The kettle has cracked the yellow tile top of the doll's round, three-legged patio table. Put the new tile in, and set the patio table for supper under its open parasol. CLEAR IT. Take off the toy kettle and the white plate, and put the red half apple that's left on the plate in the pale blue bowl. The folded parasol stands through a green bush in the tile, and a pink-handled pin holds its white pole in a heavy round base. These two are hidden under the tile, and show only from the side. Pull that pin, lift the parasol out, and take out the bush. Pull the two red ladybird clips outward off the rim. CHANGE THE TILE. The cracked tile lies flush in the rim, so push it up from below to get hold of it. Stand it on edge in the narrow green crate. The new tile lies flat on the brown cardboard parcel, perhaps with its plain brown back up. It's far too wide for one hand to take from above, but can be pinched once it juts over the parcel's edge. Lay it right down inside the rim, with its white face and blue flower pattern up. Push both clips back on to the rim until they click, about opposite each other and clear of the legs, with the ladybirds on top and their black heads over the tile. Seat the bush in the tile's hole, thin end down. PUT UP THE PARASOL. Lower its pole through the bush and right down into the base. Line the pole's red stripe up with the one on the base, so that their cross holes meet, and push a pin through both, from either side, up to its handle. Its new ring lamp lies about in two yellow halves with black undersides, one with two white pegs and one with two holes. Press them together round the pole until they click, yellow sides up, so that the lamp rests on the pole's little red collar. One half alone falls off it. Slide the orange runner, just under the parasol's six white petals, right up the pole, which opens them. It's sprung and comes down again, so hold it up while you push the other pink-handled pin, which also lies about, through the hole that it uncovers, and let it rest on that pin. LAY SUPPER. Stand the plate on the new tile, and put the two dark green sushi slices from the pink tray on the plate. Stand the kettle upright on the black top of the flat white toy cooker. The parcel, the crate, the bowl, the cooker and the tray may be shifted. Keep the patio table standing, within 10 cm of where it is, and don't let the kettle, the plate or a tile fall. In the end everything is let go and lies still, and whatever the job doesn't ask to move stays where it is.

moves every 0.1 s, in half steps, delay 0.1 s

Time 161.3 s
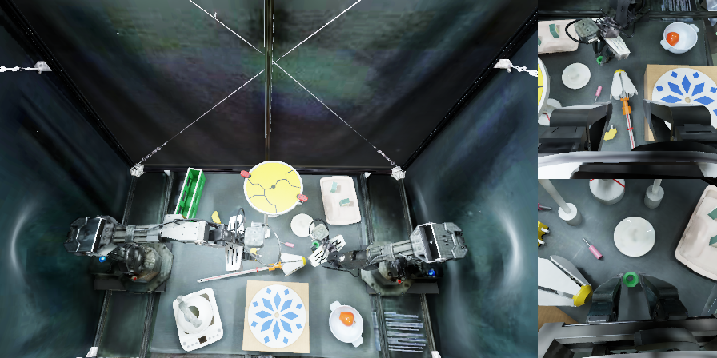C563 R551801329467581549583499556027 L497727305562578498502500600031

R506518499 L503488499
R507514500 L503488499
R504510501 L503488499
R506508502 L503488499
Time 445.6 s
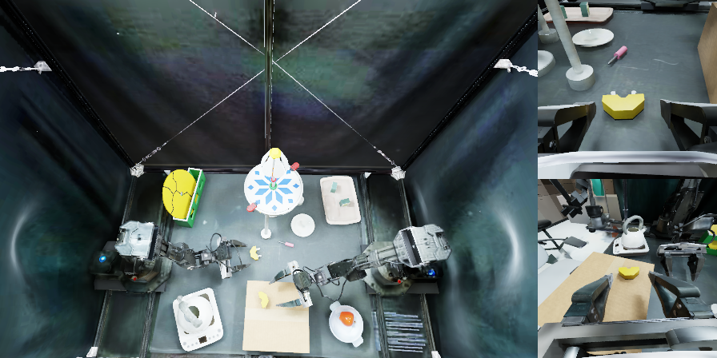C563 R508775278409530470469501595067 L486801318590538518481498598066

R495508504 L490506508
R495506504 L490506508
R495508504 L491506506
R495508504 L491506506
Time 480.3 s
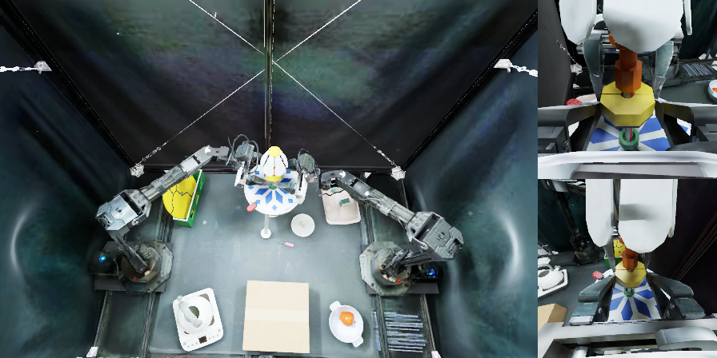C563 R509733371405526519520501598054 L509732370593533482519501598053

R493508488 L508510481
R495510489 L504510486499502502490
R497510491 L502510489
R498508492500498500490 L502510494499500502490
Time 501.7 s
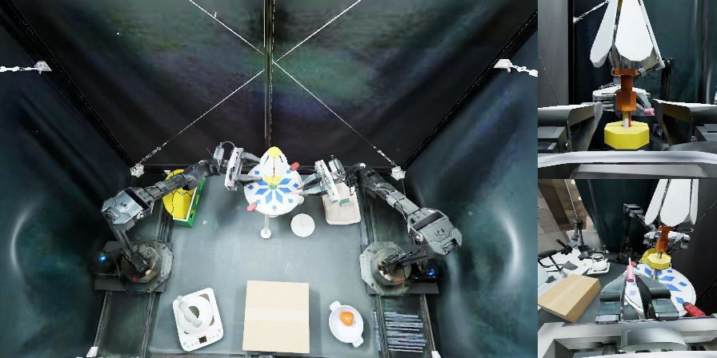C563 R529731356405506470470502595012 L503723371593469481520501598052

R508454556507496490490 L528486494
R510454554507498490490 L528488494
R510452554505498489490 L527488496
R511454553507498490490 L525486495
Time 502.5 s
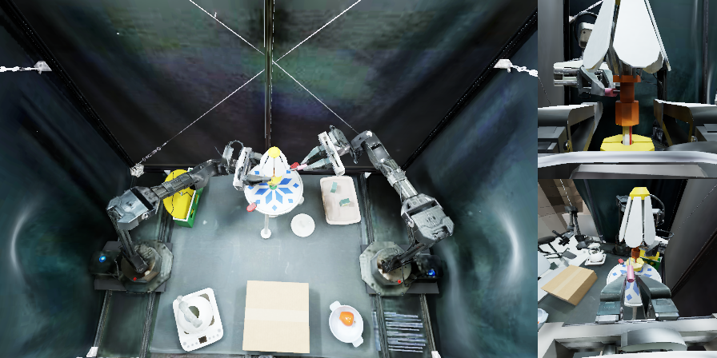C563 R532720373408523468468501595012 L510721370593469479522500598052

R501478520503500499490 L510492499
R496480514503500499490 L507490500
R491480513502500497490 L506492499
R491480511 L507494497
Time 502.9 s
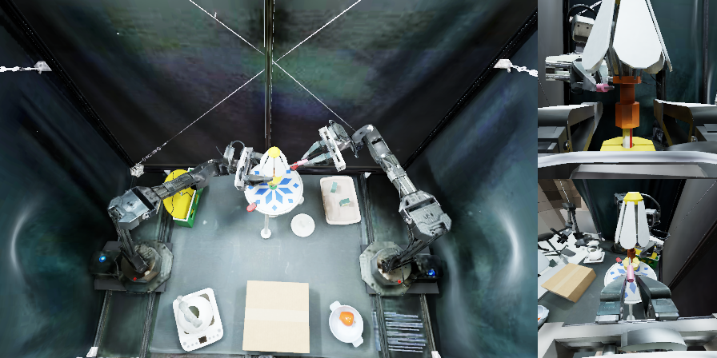C563 R532718376409526469468501595012 L511721369593469479522500598052

R486484507 L506494499
R483488501 L506492499
R482488498 L504492501
R483490496 L504494501
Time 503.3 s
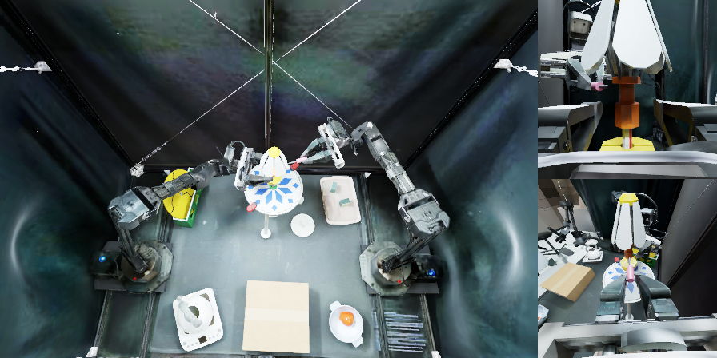C563 R532717377409528469468501595012 L511721369593469479522500598052

R488488497 L503494499
R489488498 L503494499
R492488497 L503494499
R492488497 L503494499
R492488497 L503492499
R492488497 L504494498
R489488498 L504494498
R491488499 L504494498
R492488497 L504492498
R492488497 L504494498
R491488496 L503494499
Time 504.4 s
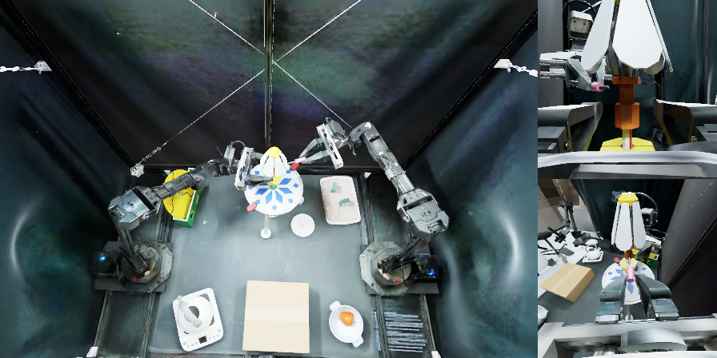C563 R531717377409528469468501595012 L511721369593469479522500598052

R492488497 L502496501
R491488496
R492490497
R496492499
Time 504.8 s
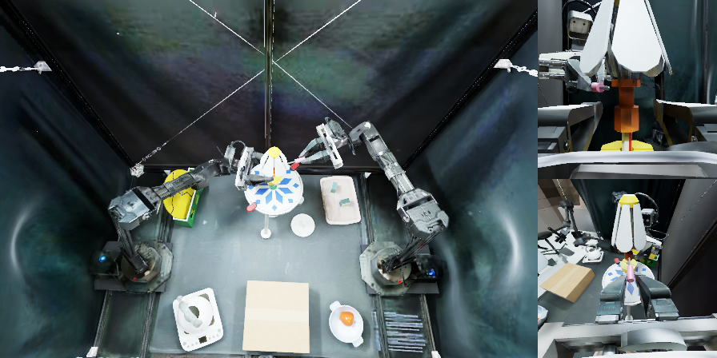C563 R530717377409528469468501595012 L511720369593469479522500598052

R496492499
R497494501
R497494501
R497494501
R497494501
R497494501
R497494501
R497496501
R497494501
R497494501
R497494501 L499498497500502500460
R497494501 L499498497500502500460
R496494499 L499500497502502501462
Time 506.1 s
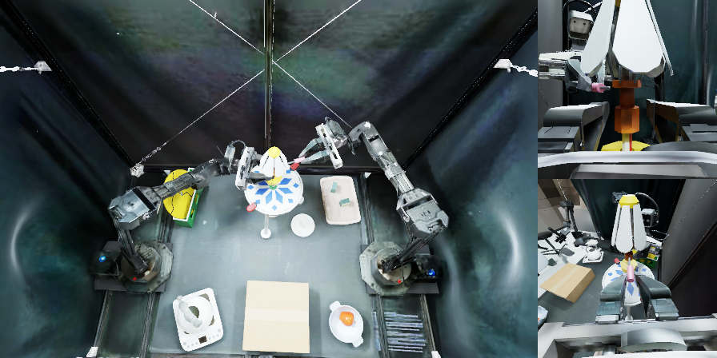C563 R530717377409527469468501595012 L511720369592468479523501597030

R497496501 L500502500502500501477
R498496499 L500502500502500501477
L500502500500500500477
hold
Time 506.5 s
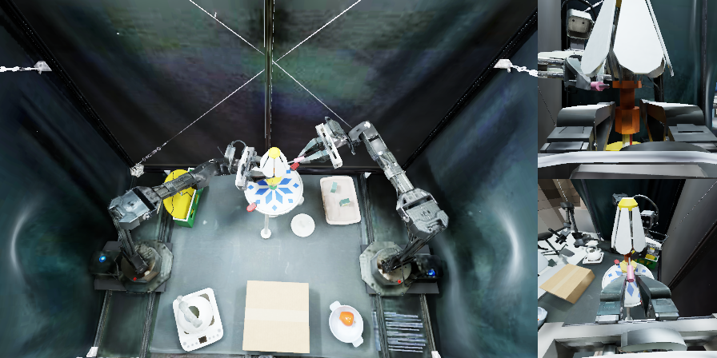C563 R530716377409527469468501595012 L511720369592468478523501597023

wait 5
L500502500
hold
L500496500500502500490
L500492500500504500490
L499484497502508501490
L498480499500508500490
L496480502500508500490
L496476502500508500490
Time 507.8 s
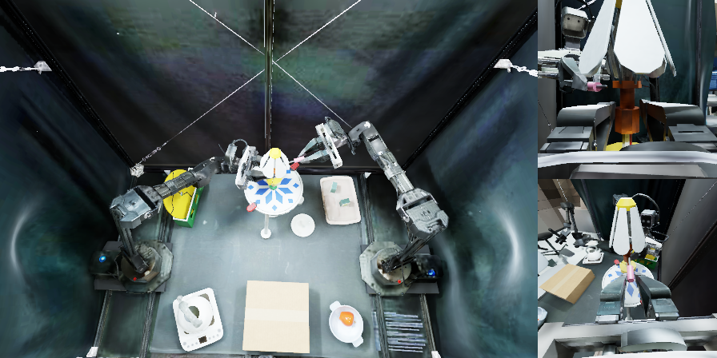C563 R530716377409527469468501595012 L512719368592470475527501596024

L494472501499508497490
L496470499499508497490
L496470499499508497490
L496468499501508498490
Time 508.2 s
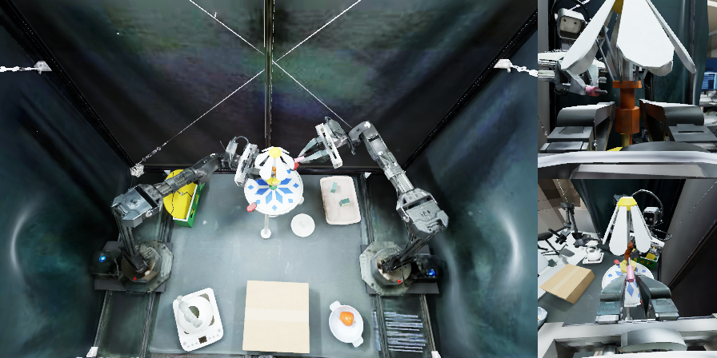C563 R530716377409527469468501595012 L512717369591470470531501595024

L496470499502508497490
L496472499499508497490
L494468501501506496490
L494472501
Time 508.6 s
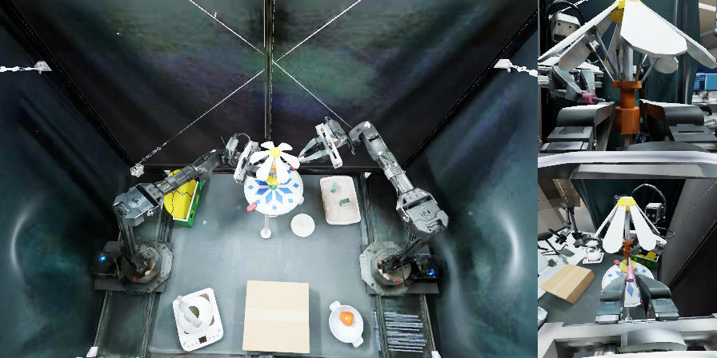C563 R530716377409527469468501595012 L512715368589470466536501593024

L496472499
L497472498501502498490
L496472499
L496470502
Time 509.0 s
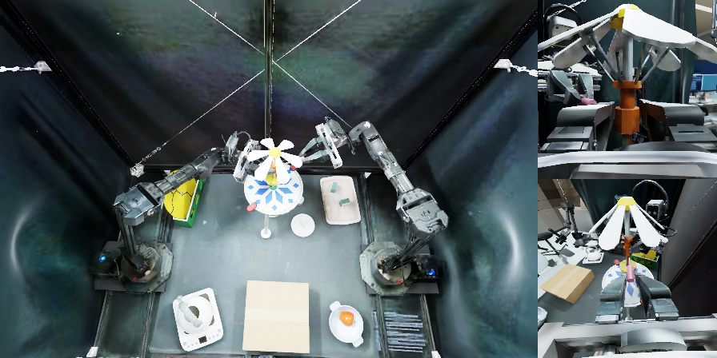C563 R530716377409527469468501595012 L512713368588470464538501593024

L494472501
L493474503
L493476503
L494476501
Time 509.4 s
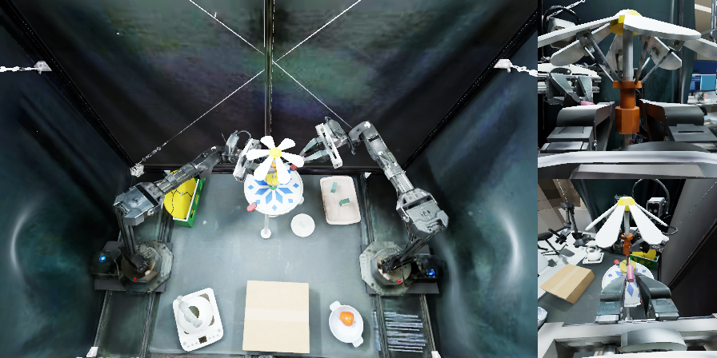C563 R530716377409527469468501595012 L512712368588470464538501592024

L494478501
L494480501
L494478501
L494478498
L494480501
L493478500
L493480503
L494480501
L493478500
L494478501
L493480503
L493480503
L494478501
L493478500
L494478498
L493478500
L493480500
L494480501
L494480501
L493480500
L493478500
L494480501
L494480501
L494482501
L494478501
L493478500
L494478501
L493474500
L493470500
L494470501
L493468500
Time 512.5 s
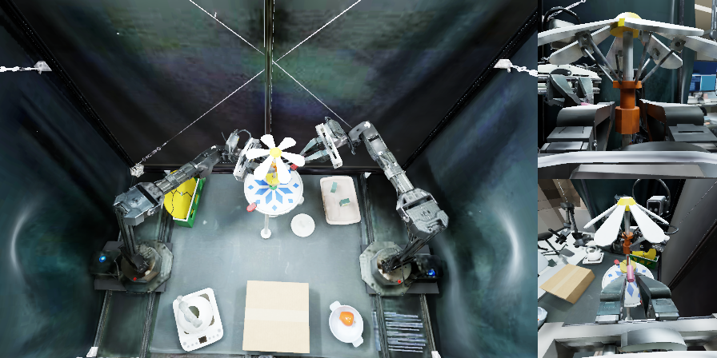C563 R530716377409527469468501595012 L512711368588470464538502592024

L493468500
L491464499
L490466501
L490468501
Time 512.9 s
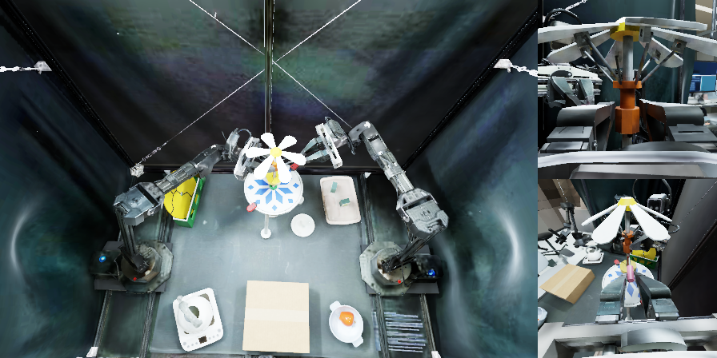C563 R530716377409527469468501595012 L512710369588471464538502592024

L490470501
L491470499
L491470499
L492472497
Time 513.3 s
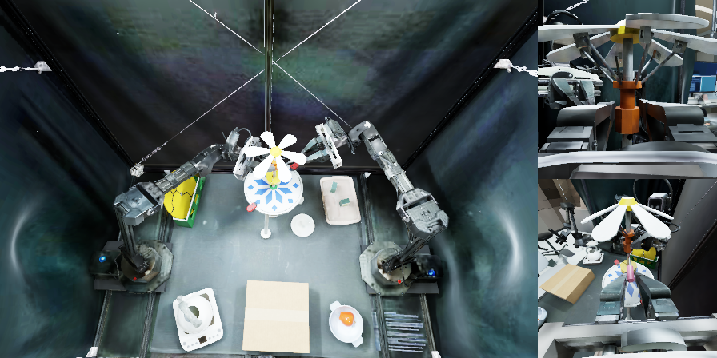C563 R530716377409527469468501595012 L512710369589470464538502592024

L491474496
L491474496
L492476497
L492476497
L492476497
L491474496
L492476497
L491474496
L491476499
L492476497
L492474497
L491474496
L491474496
L492478497
L492476497
L493476496
L492474497
L492476497
L491476496
L491476496
L500500500500500500490
hold
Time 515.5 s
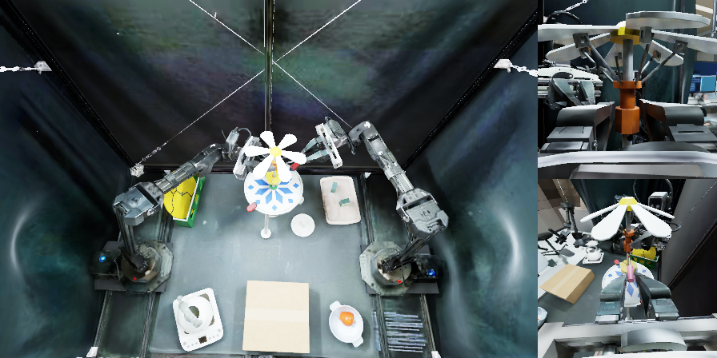C563 R530716377409527469468501595012 L512710369589471464538502592024

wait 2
R498502499
R497504501
R494510498499500497490
R489516498
R486518496499498497490
R484522494
R491518496
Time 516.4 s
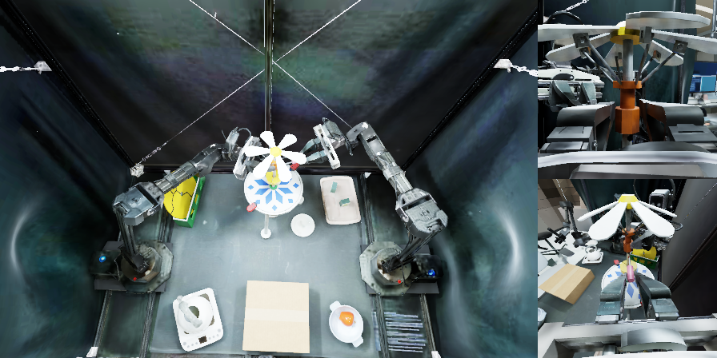C563 R528717377409527468467501595012 L512710369589471464538502592024

R491514499499500497490
R488510497
R486506496
R486502496
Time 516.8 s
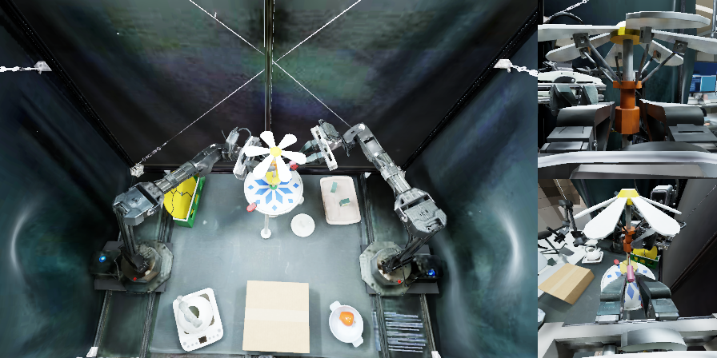C563 R526718376410528468467501594012 L512710369589471464538502592024

R489500498
R491496499
R494500501
R496500502
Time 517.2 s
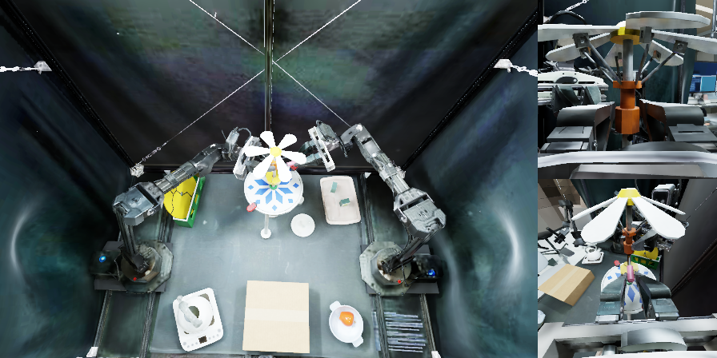C563 R524718375410528468467502594012 L512710369589471464538502592024

hold
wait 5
R498498499
hold
R499498497
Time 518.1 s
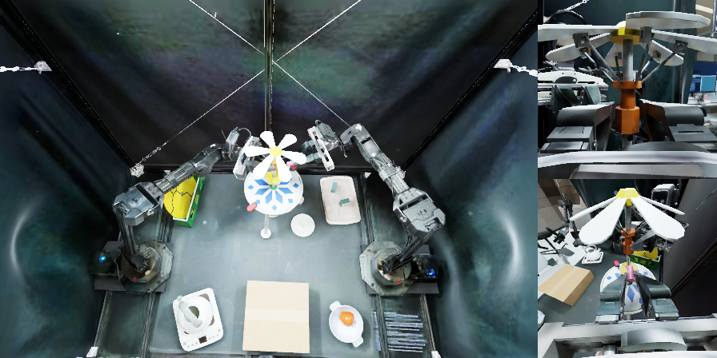C563 R524718375410528468467502594012 L512710369589471464538502592024

R498498496
R495498497
R493498496
R492498497
R491498496
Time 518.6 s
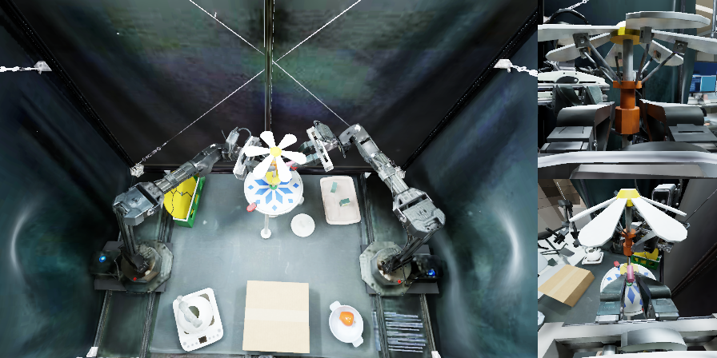C563 R523718375410529468467502594012 L512710369589471464538502592024

R491500496
R491500496
R491500496
R489500498
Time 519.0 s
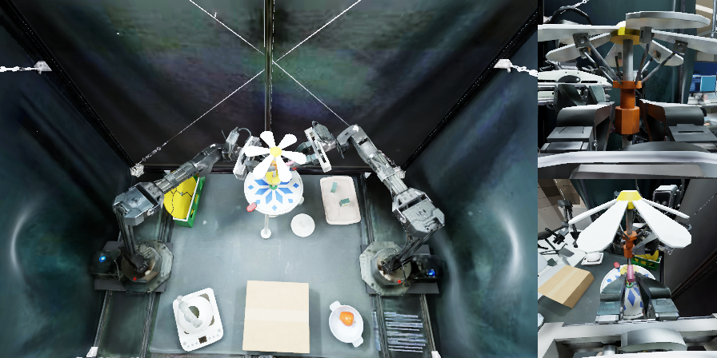C563 R521718374410529468467501594012 L512710369589471464538502592024

R488500497
R488500497
R491500496
R491498496
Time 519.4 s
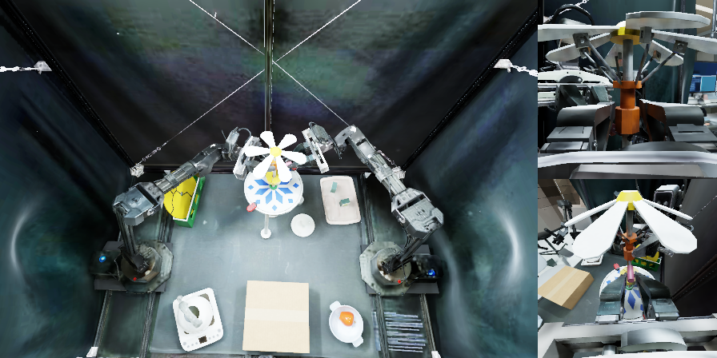C563 R519718373410529468467501594012 L512710369589471464538502592024

R491498496
R489500498
R489500498
R491500496
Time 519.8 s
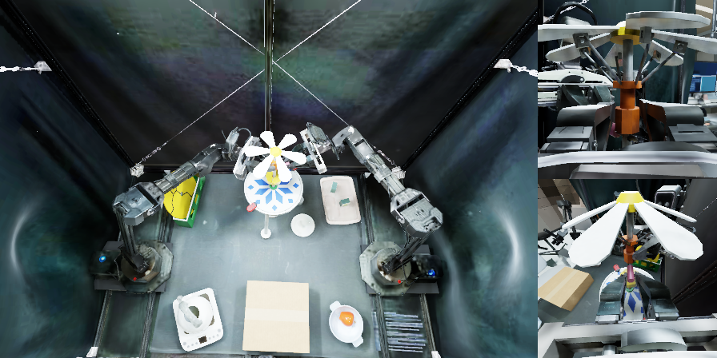C563 R517718373410529468467501594012 L512710369589471464538502592024

R495500497
R497498498
hold
hold
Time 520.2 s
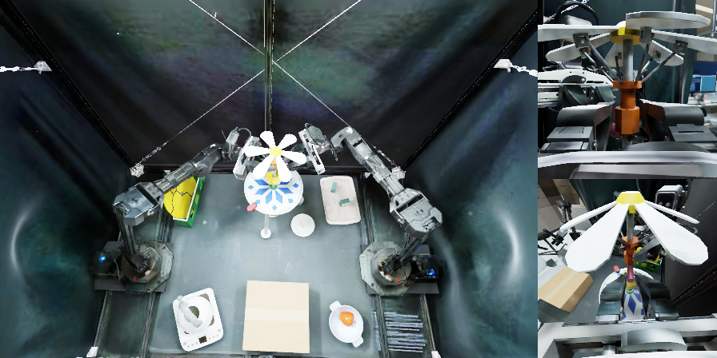C563 R516718372410529468467501594012 L512709369589471464538502592024

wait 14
L500502500
hold
L500506500
L500508500
L500512500
L500516500
L500520500
L502522501
L502526501
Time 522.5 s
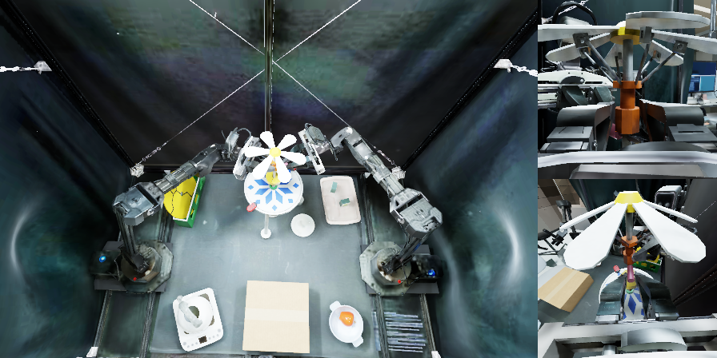C563 R516718372410529468467502594012 L512709369588470463539501592024

L503530502
L503532502
L503538502
L505538503
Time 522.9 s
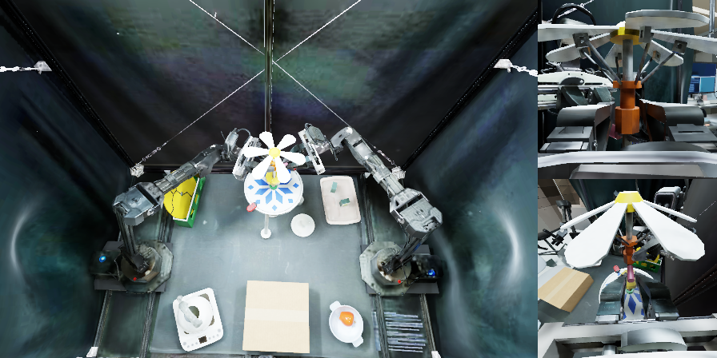C563 R516718372410529468467502594012 L511710368588469463539500592024

L505540503498500506490
L505540503498500506490
L507540504498498506490
L506540506496498507490
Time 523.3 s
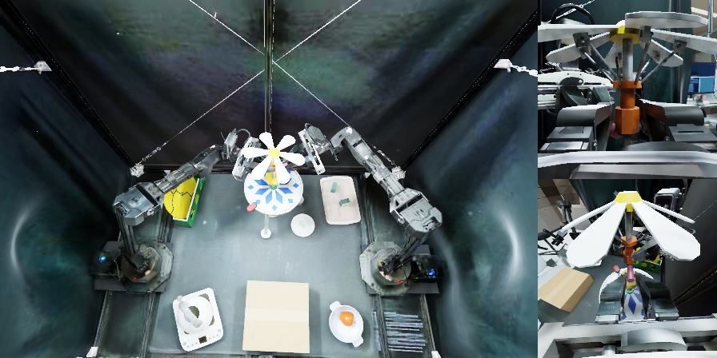C563 R516718372410529468467502594012 L511710368587469463539500592024

L507538504497500508490
L507538504497500508490
L507538504497500508490
L507538504497500508490
L508536506497498508490
L508538503497500508490
L507536504498500506490
L507536504498500506490
L507538504496500507490
L508538506497498508490
L508538506497500508490
L507538504497500508490
L507536504497500508490
L507538504497500508490
L507534504498500506490
L507536504498500506490
L507536504496500507490
L508536506497498508490
L507536504497498508490
L507538504497500508490
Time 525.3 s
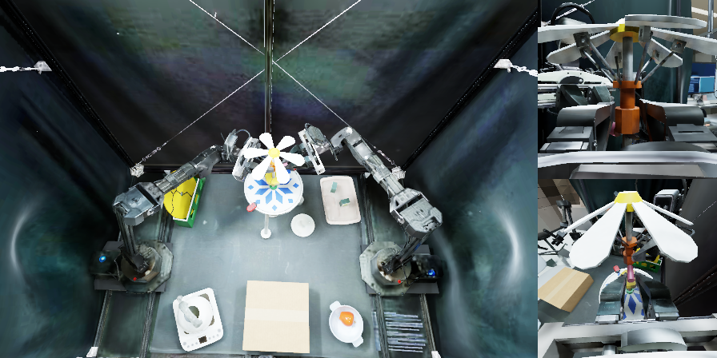C563 R516718372410529468467502594012 L511710368588468463539500592024

L507536504496500507490
L507536504496500507490
L508536503498500506490
L507536504498500506490
L507536504497500508490
L507538504497500508490
L507536504497500508490
R499502502 L507536504496500507532
R498500499 L507538504497500508532
R496500499 L507536504497500508525
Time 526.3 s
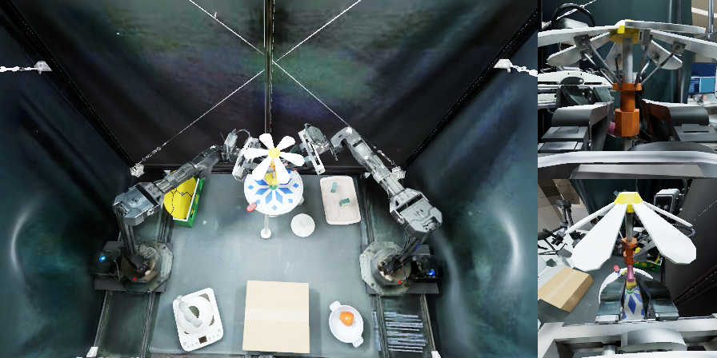C563 R516718372410529468467501594012 L511710368587468463539500592038

R494500498 L507538504497500508506
R494500498 L507538504497500508500
R493498496 L507540504497500508500
R493498496 L500542507497500508500
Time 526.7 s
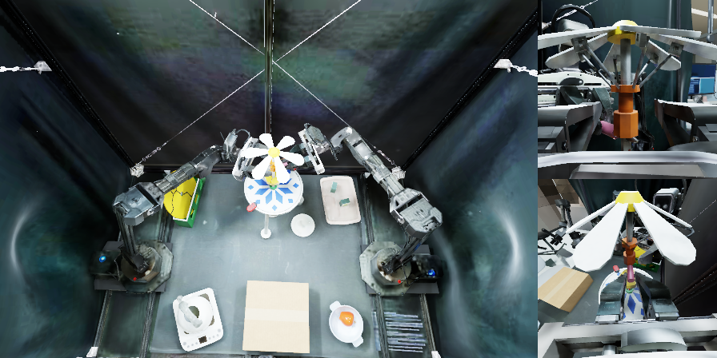C563 R516718373410529468467501595012 L511710368587468463539500592054

R493500496 L493542510497500508500
R493500496 L479546517497498508500
R493500496 L468548522497498508500
R493500496 L457546522498498511500
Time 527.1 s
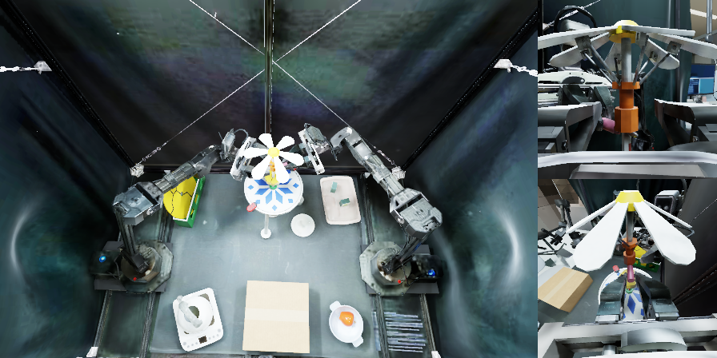C563 R516718372410529468467501595012 L508711370587467463539500592054

R495500497 L448544516498498511500
R495498497 L440546508500494514500
R495498497 L435548500501492517500
R495498497 L427548490500488522500
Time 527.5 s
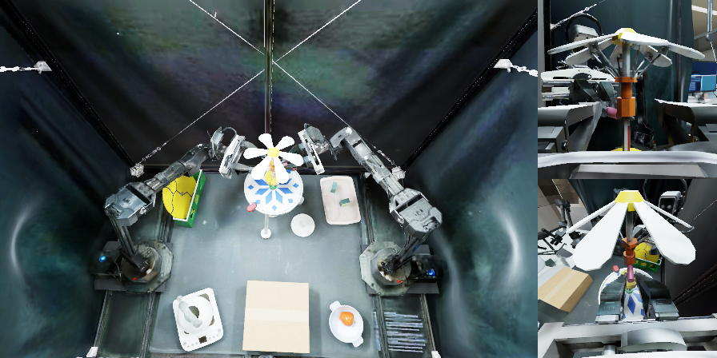C563 R516719372410529468467501595012 L498713372589470466536500593054

R495500497 L426550485501488524500
R497500498 L449550490498490521500
R497498498 L453552491499490519500
R497498498 L454552489498490521500
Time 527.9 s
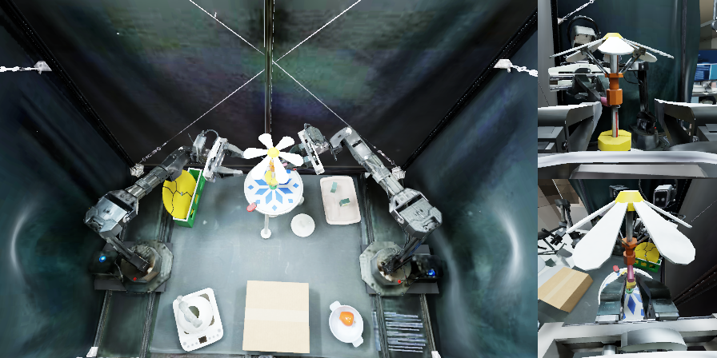C563 R515719372410529468467501594012 L486713370593477471529499596054

R497500498 L452550490498490521500
R495498497 L469548496496494517500
R497498498 L475550498493494514500
R497500498 L478550497493496514500
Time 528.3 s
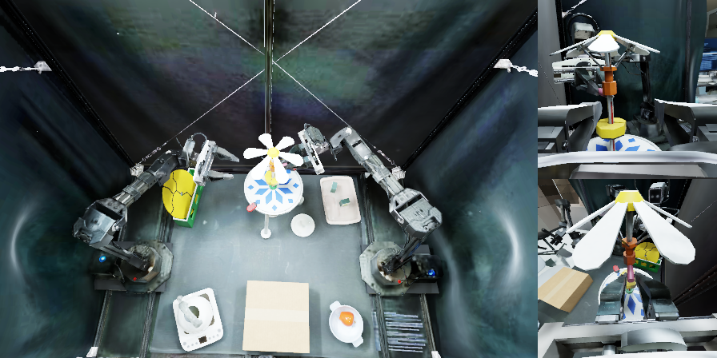C563 R515719372410529468467501594012 L479714368595483476524497597054

R495498497 L477548499493496514500
R497498498 L481548499493496514500
R497500498 L486548500491496513500
R497500498 L489546502492498512500
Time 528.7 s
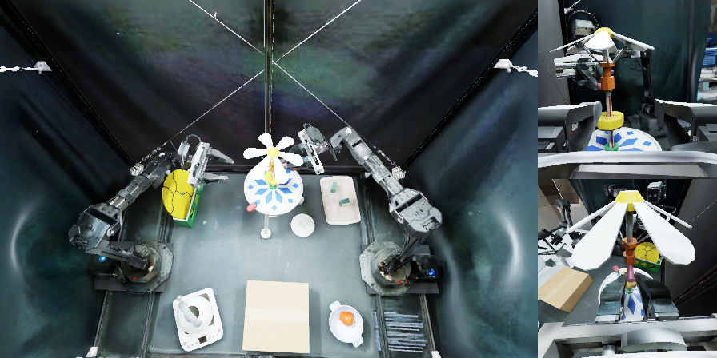C563 R515719372410529468467501594012 L475715367597486478522497598054

R498498496 L489548502492498512500
R498498496 L486548503491496513500
R498498496 L487546501492496512500
R497498498 L495544504491498511500
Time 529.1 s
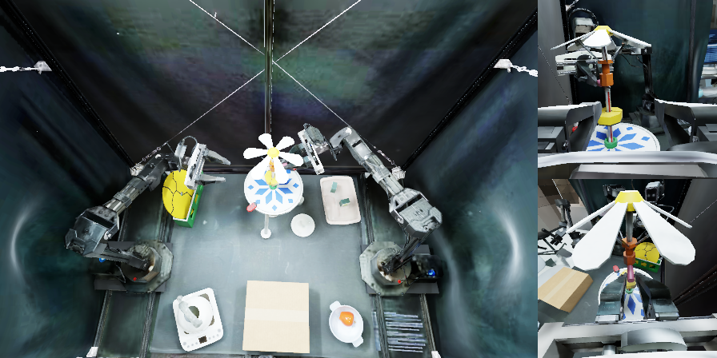C563 R515719372410529468467501594012 L472716366597488480520496598054

R498498496 L501546506491500511500
R497500498 L502546508489500509500
R497500498 L503546507489500509500
L503546507489500509500
R498498496 L503546507490500508500
L503544507490500508500
R497498498 L503544507489500509500
L503544507489500509500
L503544507492500509500
L503546507492500509500
L503544507492500509500
L502542508492500509500
L503544507492500509500
L503544507492500509500
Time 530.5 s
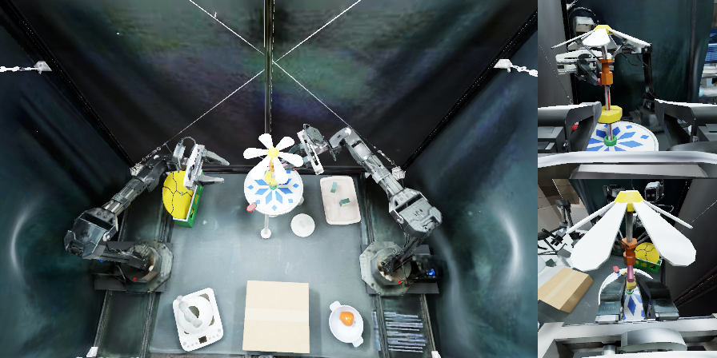C563 R515719372410529468467501594012 L472716366597489480520497598054

L503542507490500508500
L503542507490500508500
L503544507492500509500
L503544507492500509500
L503542507492500509500
L503542507492500509500
L503544507490500508500
L503542507492500509500
L503542507490500508500
L503542507490500508500
R500498500498500499515 L503542507492500509500
R501498498500500500515 L503542507490500508500
R502502501500500500511 L503542507492500509500
R503508502 L503542507492500509500
R503508502 L503542507492500509500
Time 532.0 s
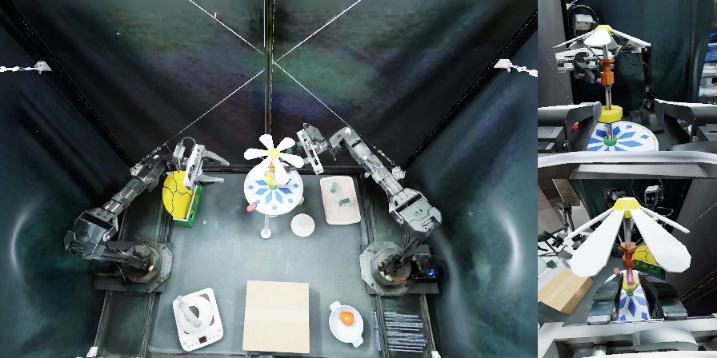C563 R514717372409528468467502594026 L472716366597489480520497598054

R504508501 L502542508490500508500
R504508501 L503544507490500508500
R503510502 L503542507492500509500
R503510502 L503544507490500508500
R504508501 L502542508490500508500
R505510503 L503542507490500508500
R516502506 L503544507490500508500
R525492509504502498500 L504544508492500509500
R539490514 L503544509492500509500
R552488520 L503542507490500508500
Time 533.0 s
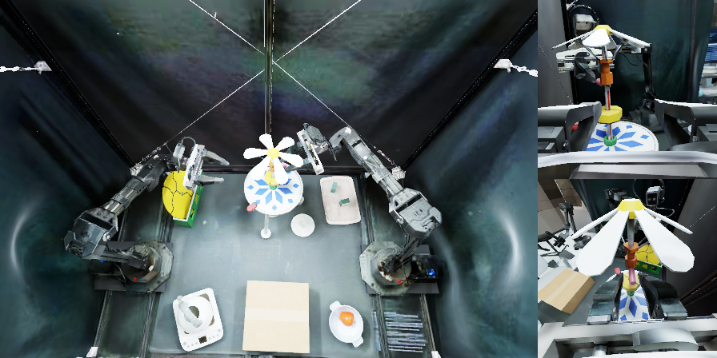C563 R515717371410527467466502594026 L471716366597489480520497598054

R556496520498506499500 L504544508490500508500
R557506519493508500500 L503544509492500509500
R553520511483516503500 L503544507492500509500
R548534508479522506500 L504544508492500509500
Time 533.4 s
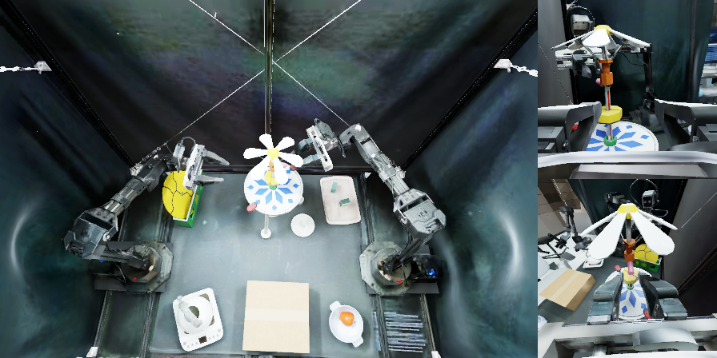C563 R523715374408525469469505595026 L471716366597489480520497598054

R543544504474528507500 L504544508490500508500
R540550500471530507500 L503542507492500509500
R540556498470532509500 L503544507492500509500
R539558495470534509500 L504544508490500508500
